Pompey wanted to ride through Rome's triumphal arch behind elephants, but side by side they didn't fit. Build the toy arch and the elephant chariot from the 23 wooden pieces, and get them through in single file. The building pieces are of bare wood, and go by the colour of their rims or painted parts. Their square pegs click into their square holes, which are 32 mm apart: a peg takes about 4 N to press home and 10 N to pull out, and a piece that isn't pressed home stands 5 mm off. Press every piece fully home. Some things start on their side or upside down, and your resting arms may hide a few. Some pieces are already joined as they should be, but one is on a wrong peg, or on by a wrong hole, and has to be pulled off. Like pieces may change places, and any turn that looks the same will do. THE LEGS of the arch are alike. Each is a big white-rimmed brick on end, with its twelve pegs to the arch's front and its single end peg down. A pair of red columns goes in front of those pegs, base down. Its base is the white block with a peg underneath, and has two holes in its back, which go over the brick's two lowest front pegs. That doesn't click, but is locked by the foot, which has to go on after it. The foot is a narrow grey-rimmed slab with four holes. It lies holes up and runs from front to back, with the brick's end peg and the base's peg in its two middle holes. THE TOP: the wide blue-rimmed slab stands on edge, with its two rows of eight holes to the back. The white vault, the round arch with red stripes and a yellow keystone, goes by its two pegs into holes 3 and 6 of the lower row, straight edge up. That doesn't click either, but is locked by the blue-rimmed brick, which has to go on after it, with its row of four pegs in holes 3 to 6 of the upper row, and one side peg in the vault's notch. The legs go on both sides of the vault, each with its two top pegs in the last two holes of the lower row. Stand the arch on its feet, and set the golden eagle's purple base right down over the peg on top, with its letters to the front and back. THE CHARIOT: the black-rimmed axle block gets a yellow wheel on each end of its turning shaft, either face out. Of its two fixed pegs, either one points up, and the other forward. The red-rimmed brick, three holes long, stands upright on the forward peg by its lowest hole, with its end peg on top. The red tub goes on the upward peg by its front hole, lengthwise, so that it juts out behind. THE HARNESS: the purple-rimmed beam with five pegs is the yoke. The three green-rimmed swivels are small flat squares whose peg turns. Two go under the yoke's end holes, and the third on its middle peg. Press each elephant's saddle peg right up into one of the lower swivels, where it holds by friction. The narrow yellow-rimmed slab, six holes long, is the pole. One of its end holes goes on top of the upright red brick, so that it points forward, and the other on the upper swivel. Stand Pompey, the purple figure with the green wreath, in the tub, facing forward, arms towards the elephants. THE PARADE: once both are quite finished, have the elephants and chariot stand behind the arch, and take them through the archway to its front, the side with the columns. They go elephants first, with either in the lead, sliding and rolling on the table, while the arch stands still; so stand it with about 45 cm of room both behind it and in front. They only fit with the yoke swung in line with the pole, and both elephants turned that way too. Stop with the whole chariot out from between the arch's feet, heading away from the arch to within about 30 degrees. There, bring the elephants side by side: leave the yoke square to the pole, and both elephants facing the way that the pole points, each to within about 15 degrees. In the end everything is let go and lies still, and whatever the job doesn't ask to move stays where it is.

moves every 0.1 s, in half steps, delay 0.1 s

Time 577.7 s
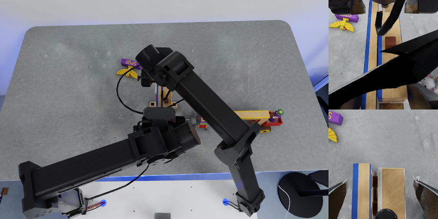C567 R499664351501586551600500498078 L499658313501564576600500498048

R500514492491500502500
R499510494494500501500
R499508494
R499508494
R499506496
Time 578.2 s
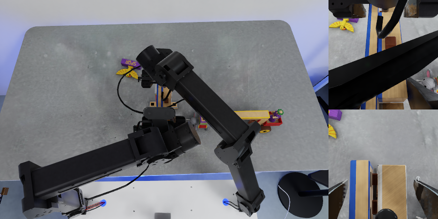C567 R499665350501588548600500498078 L499658313501564576600500498048

R499506496
R499506496
R499504496
R498504498
hold
hold
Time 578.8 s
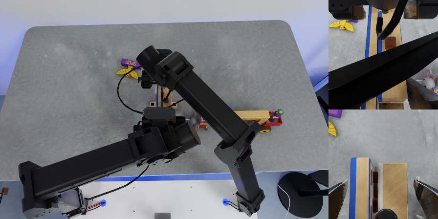C567 R499666350500588547600501498078 L499658313501564576600500498048

hold
hold
hold
R500498500500500500460
R500498500500500500460
R500500500500500500460
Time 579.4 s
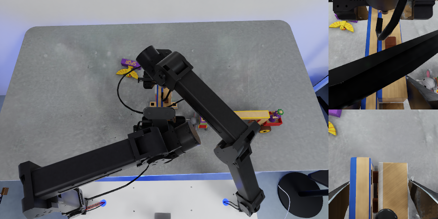C567 R499666350501588547600500498057 L499658313502564576600500498047

R498500500500500500460
R498500500502498500460
R498500502502500500460
R500500502500500500460
hold
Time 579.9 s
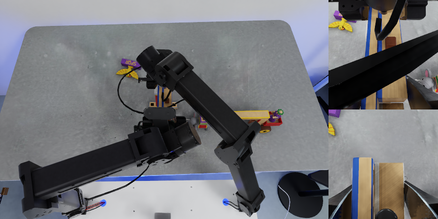C567 R499666350501588547600500498047 L499658313502564576600500497048

hold
hold
hold
R500500500500500500524 L498502500500500500519
R500500500500500500524 L498502500500500500519
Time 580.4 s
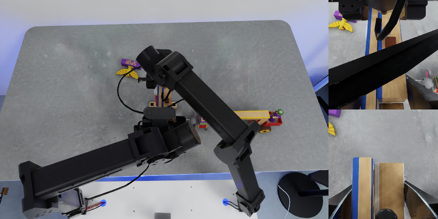C567 R499666350501588547600500498048 L499658313502564577600500498048

R500500500500500500521 L498502500498500500517
L507528487487506501500
L507534485485508503500
L506528489489506504500
L504518493493502503500
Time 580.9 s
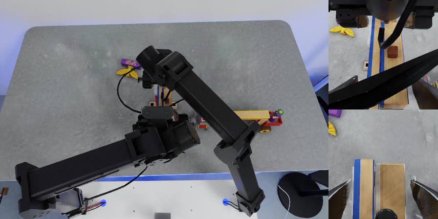C567 R499666350501588547600501498070 L499655314503562578600498499065

R502490502504500499500 L501510496
R501480506510500500500 L498504498
R503452517522500501500 L499498494
R501426523533500499500 L499492487
R502436521527502498500 L501490488
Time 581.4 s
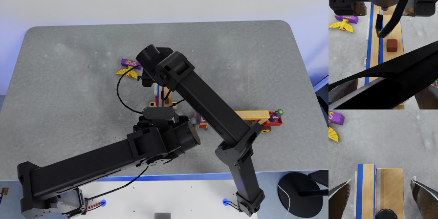C567 R499661351500585553600501498070 L499657313502564577600499498065

R522432511523500499500 L489462475499500504500
R542426503521496498500 L477434462499502506500
R544440495513488499500 L457432483497504514500
R532464486504480501500 L440444514496504520500
R519490477494474501500 L434452531495504522500
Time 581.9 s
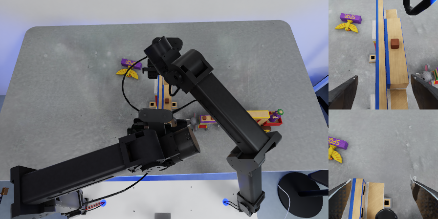C567 R505646352497576565600501503070 L495648308501566575600504496065

R508498483494480501500 L457468519497504516500
R508492483498480502500 L457470517495506515500
R509496479498478502500 L448466522494508517500
R512492474497474503500 L435458527494510519500
R506490483499482504500 L454468515495508513500
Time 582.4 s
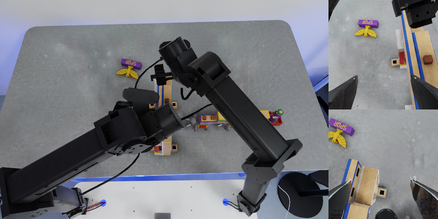C567 R508646347486579560598502520070 L482640314493569572598517492065

R505492478499478504500 L453480519489510514500
R506498471499472504500 L445490527480512516500
R508494471499472504500 L445490527480512516500
R508490465503468507500 L455504527473516511500
R509494457503462507500 L460520532466518507500
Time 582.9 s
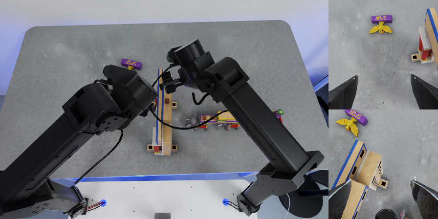C567 R511645340474580554593505537070 L470636321490576564595526484065

R509494449506456509500 L463530539462520498500
R507492446508456510500 L474536537461522492500
R505494446510456510500 L481536539465520484500
R505496446512456511500 L487538542466520478500
R504496444514456511500 L488536545471518471500
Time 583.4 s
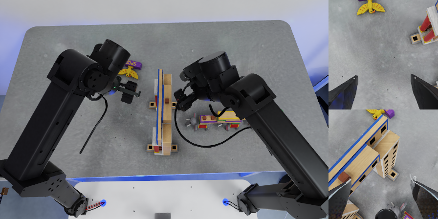C567 R514645328454576545576508564070 L461644330500592539594513468065

R502496441516458512500 L488534545474518468500
R503498439518458512500 L488528548479516463500
R502498441519458514500 L487524550484514460500
R498496463514472511500 L480522555490514459500
R495492485507486506500 L479518559495516456500
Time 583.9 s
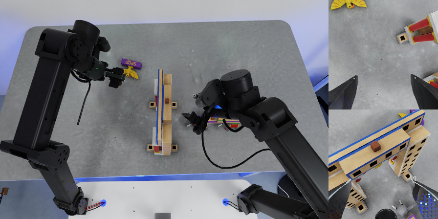C567 R516646315436568536554506584070 L455653342528594519590481461065

R497492497503496503500 L474516564503516458500
R497494497 L473516562507516459500
R497492495 L482506545510514471500
R497492495 L480506545514514472500
R498494498 L475510550518516471500
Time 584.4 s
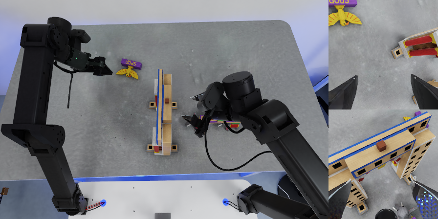C567 R516646314434566535551505586070 L447658355554583516579457456065

L478510546518514475500
L471518549521514478500
L473518551529518478500
L480516545527516481500
L474526544528516485500
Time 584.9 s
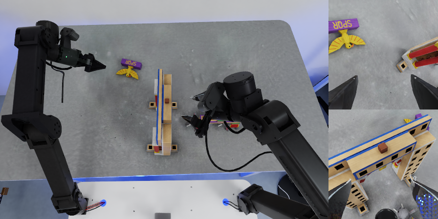C567 R516645314433566535550505586070 L440663366568570521567452443065

L478536546531520488500
L486530538527518489500
L491538535528520496500
L494542540535524497500
L501556543540528502500
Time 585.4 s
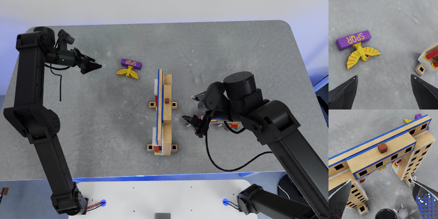C567 R516645314433565535550505586070 L435672374575562524556461427065

L505564542540528504500
L511564537540528506500
L513568535540530506500
L516570532538530506500
L517564528536528504500
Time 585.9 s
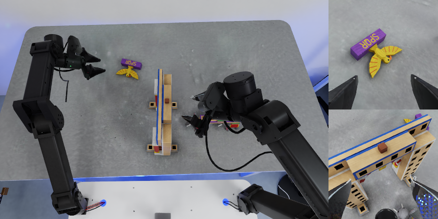C567 R516645314433566535550505586070 L434688383576560526541487410065

L512542519526520502500
L514534513520516500500
L516532512516514499500
L516534510515512499500
L515530507513510499500
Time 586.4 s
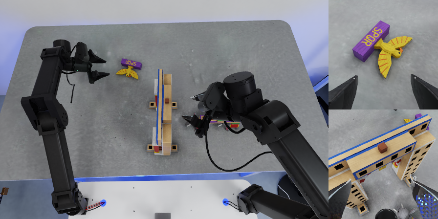C567 R516645314433566535550505586070 L436698387577558527529505405065

L515522507511508498500
L511514504507506497500
L514512503503504497500
L516512501501504496500
L518514502501504496500
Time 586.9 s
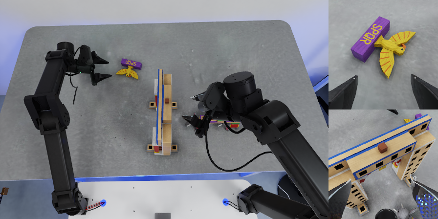C567 R516645314433566535550505586070 L438702389577558528526512404065

L518516502
L516512501
L512510501
L508506500
L507506497
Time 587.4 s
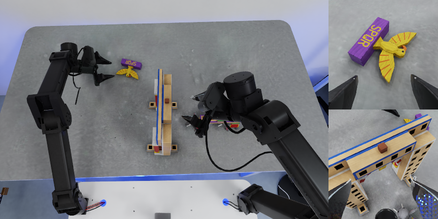C567 R516645314433566535550505586070 L440704389577557527524513404065

L505504497
L504504499
L504502499
L504502499
L504498499
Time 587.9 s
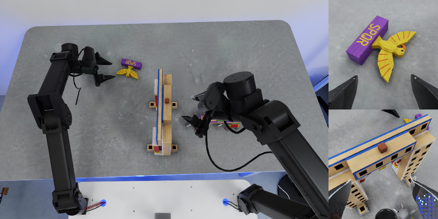C567 R516645314433566535550505586070 L440705389578557527524512404065

L502496500
hold
hold
hold
hold
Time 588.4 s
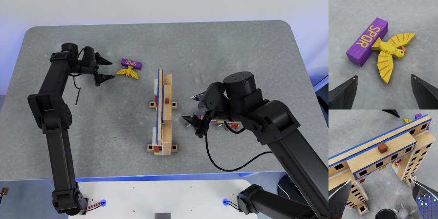C567 R516645314433566535550505586070 L441705389578556526524511404065

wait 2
L510508502502502498475
L519514506502502498475
L527520508501502496485
L529524506
L523522505
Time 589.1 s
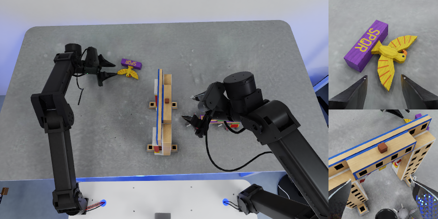C567 R516645314433566535550505586070 L444707390579555526523512403041

L519518506500500498500
L511512504
L509512504
L509512504
L509512504
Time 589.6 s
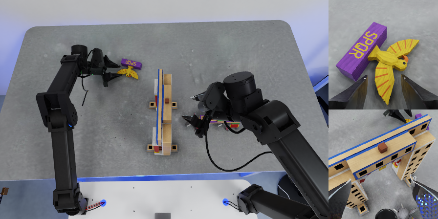C567 R516645314433566535550505586070 L449709391580554526523512403041

L511510504
L513508505
L513510505
L505510503
L500508502
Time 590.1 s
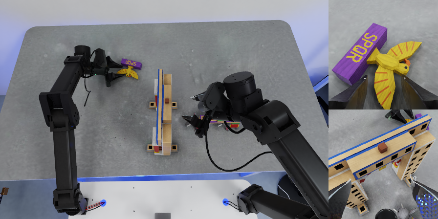C567 R516645314433566535550505586070 L451711392581553525523512403041

L498506502
L498506502
L498506502
L498506502
L498504500
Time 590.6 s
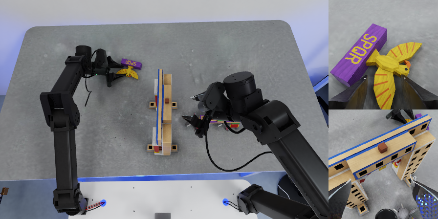C567 R516645314433566535550505586070 L452711392581554525523512403041

hold
hold
hold
hold
L500498502500500500460
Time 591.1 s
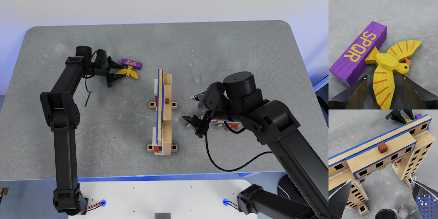C567 R516645314433566535550505586070 L452712392580554525523512403041

L500500500500500500460
L500498500500500500473
L500498500500500500476
L500500500500500500476
L500500500500500500476
L498490498
L499482496
L504446482496498501490
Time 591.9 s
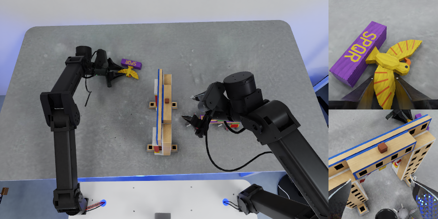C567 R516645314433566535550505586070 L452712392580554525523511403025

L511410470492494500490
L537388471484486501490
L560388478475480501490
L579404476467476499490
L577410474465472499490
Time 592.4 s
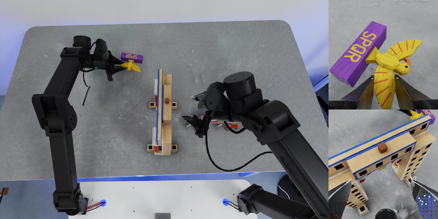C567 R516645314433566535550505586070 L458693387576560526532500405025

L567404475468466497490
L563400475470464498490
L560400470472464496490
L559402463473464494490
L558406459475462493490
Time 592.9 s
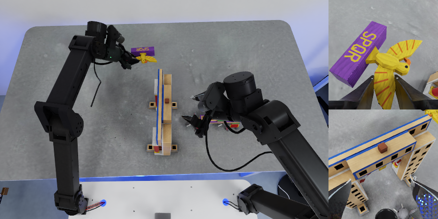C567 R516645314433566535550505586070 L474673380569567528555477419025

L554408456477462491490
L548412455480460490490
L545414454480460488490
L541420453481460486490
L539426453481462484490
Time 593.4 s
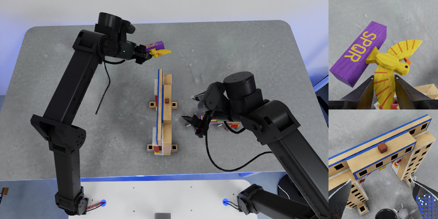C567 R516645314433566535550505586070 L487655369564569534573460444025

L535430452483462482490
L531434449484462480490
L527438452486460479490
L524440454489460477490
L522444456489462475490
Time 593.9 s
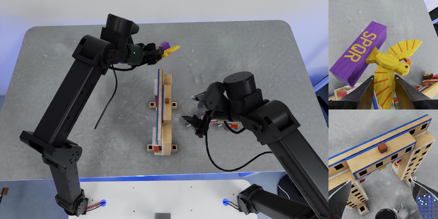C567 R516645314433566535550505586070 L495642356561567542579444474025

L521446458489464475490
L517450457487464473490
L514456456488464471490
L509460457490464469490
L509462459490466469490
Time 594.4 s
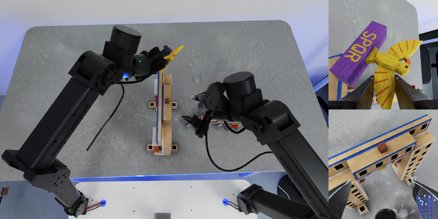C567 R516645314433566535550505586070 L500634344560563549571429503025

L506464460491466467490
L502468460491468465490
L498470461491468465490
L498470461489470465490
L496474460489470463490
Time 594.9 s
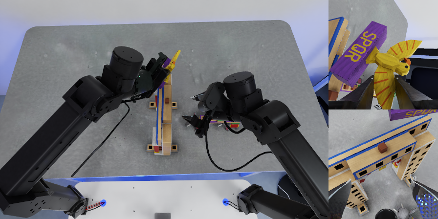C567 R516645314433566535550505586070 L502630332561556557550418527025

L494478462489470463490
L491480463490472461490
L491482465490474461490
L492482480496482472490
L493484484497484477490
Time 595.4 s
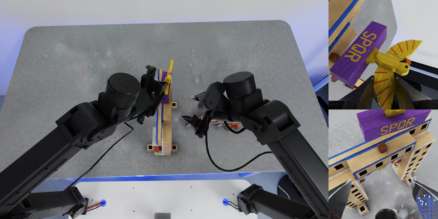C567 R516645314433566535550505586070 L501630322562548562523413544025

L494488482495484476490
L492490480495484476490
L492486488498488481490
L495490497503492486490
L498494500504494491490
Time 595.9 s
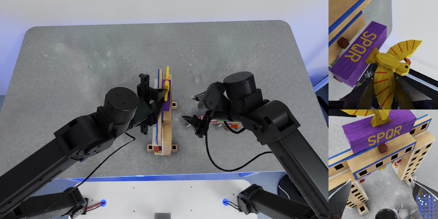C567 R516645314433566535550505586070 L501631318562544565507414551025

L500498498504496493490
L500496498504496493490
L498496500506496493490
L498492502506496493490
L497486503505496495490
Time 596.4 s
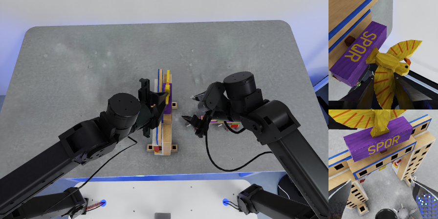C567 R516645314433566535550505586070 L501634317563543565504415552025

L495482503507496495490
L496482501507498497490
L495482503507498497490
L496484501505498497490
L498486502505498497490
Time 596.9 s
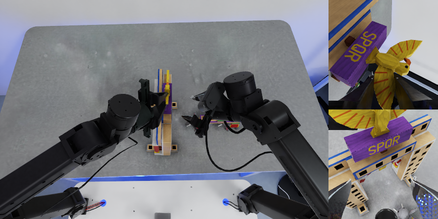C567 R516645314433566535550505586070 L501634317563542566502415552025

L498490502
L498494502
hold
hold
hold
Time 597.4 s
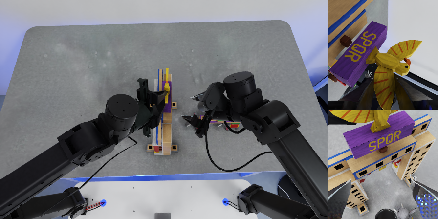C567 R516645314433566535550505586070 L501632317563540567501414550025

L502506500
L502512500502498500490
L500512502
L500514502
L502514502502498498490
L502512502
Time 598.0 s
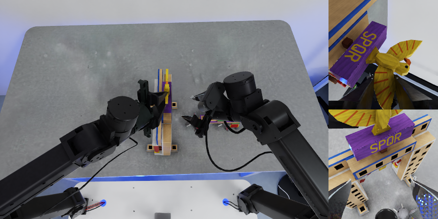C567 R516645314433566535550505586070 L501634317562539568501413549025

L502506502
hold
hold
L500504500
L500504500
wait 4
L500504498
L500506498
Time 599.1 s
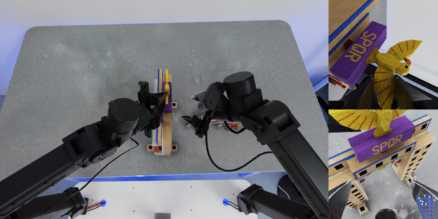C567 R516645314433566535550505586070 L501635317562538569500413549025

L500506500
L500504500
L500504500
L500504500
L500502500
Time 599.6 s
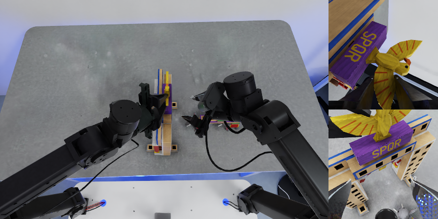C567 R516645314433566535550505586070 L501637317562539569500413549025

L500502500
L498504500
L498504500
hold
hold
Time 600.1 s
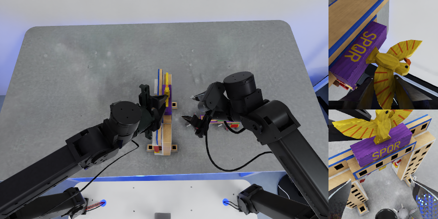C567 R516645314433566535550505586070 L501639317562539569500413549025

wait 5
L500502500
L500506500
L502506500
hold
hold
hold
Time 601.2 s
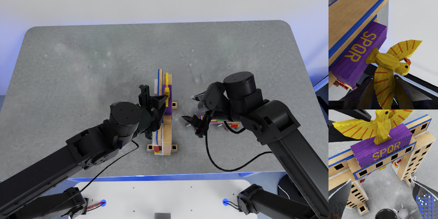C567 R516645314433566535550505586070 L501639317562538569500413549025

R503504505496504501484 L500502500500500500520
R509508508492510500484 L500502500500500500520
R517516514481520502490 L500502498500502502516
R526522520473528502500
R532524523469534502500 L493500492
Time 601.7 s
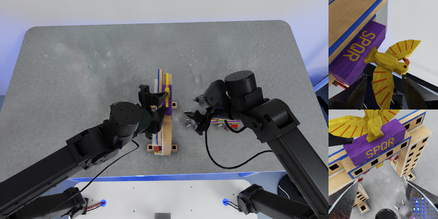C567 R518647316435567536557511582054 L502639317562538569500412548043

R532522521469536502500 L488494487
R531516519473534502500 L470484469499502504500
R529516516475532503500 L454478457500504508500
R524512513479526502500 L453482459500504508500
R528514514477528501500 L463498480506510522500
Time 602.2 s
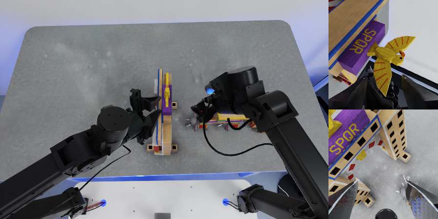C567 R525652320443574535574528561054 L496635312563539568502413548043

R531516517475532501500 L472510496509516533500
R537520518473536502500 L477516503512522539500
R537520516473538502500 L478514506514524540500
R538518514473540502500 L479514504514526540500
R536518512473540502500 L477514503514528540500
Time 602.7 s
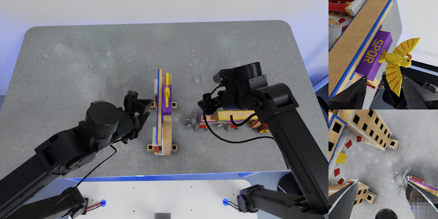C567 R532657323450580533585540534054 L489637311561549562529413540043

R538518512473540502500 L476514505512528537500
R539518510473538502500 L476514505511530537500
R539518510473538502500 L477514503511532535500
R539518508473540500500 L475514501511534535500
R540518506475540501500 L475512501511536533500
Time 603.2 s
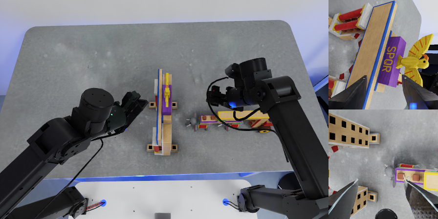C567 R540661326457586529589546498054 L484641313558561554559423524043

R540518504475540501500 L473510500510538531500
R540516504475540501500 L474510498510538529500
R540518504475540501500 L472512496511540527500
R540516502475540501500 L473512494511542523500
R541516501475542501500 L473512494510544522500
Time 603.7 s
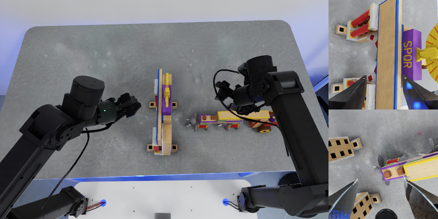C567 R548666327463590524582544463054 L477644313557571542578438500043

R541516499476542499500 L473512494510544519500
R541516499476542499500 L473514492511546517500
R542516497476540499500 L473514490512548511500
R540518496474540498500 L475512491512548509500
R540516494474542498500 L475514491514548503500
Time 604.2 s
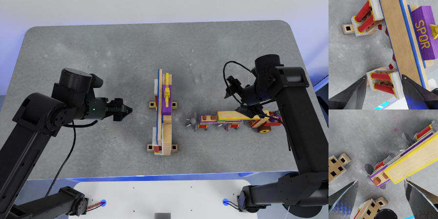C567 R557669328468593518565535432054 L470648313559576528580449469043

R541516492476542499500 L476514489516548501500
R541516490476542499500 L476516489519548496500
R541516490476542499500 L476520487518546494500
R539516488474542498500 L478520489521544488500
R539516488474542497500 L480516490523542487500
